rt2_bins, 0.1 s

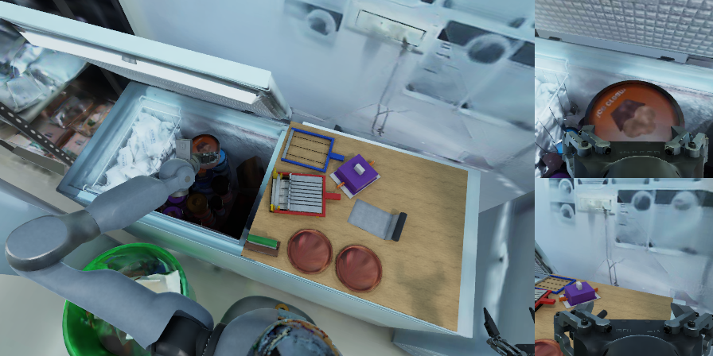R 297 -472 312, 91 31 -27, 33 -94 2, 103. L 553 467 88, 66 16 -73, 25 -97 1, 91. Camera 104 57 1068, 39 14 -91, 33 -95 0

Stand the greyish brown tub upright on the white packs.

0 128 128 128 128 128 128 0 128 139 125 128 127 135 129
